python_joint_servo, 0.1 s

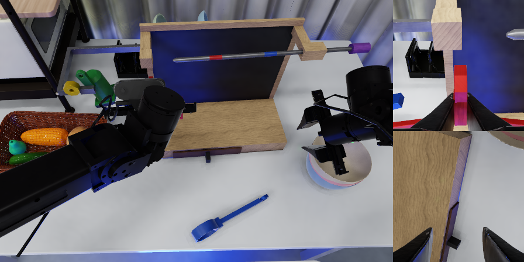R joints -1 78 74 -63 -15 75, 308 -265 192, 38 25 -89, -87 -22 -43, 39. L joints -49 88 74 -15 -49 -22, 377 68 270, 94 5 -34, 5 -100 0, 10. Camera -4 -4 699, 55 -4 -84, -3 -100 3
right.servo_j([-0.024, 1.355, 1.293, -1.099, -0.262, 1.311])
right.gripper.move(0.039)
left.servo_j([-0.855, 1.539, 1.289, -0.260, -0.847, -0.389])
left.gripper.move(0.010)

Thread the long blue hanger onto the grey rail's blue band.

right.servo_j([0.025, 1.351, 1.249, -1.119, -0.225, 1.334])
right.gripper.move(0.040)
left.servo_j([-0.844, 1.462, 1.224, -0.282, -0.846, -0.395])
left.gripper.move(0.000)
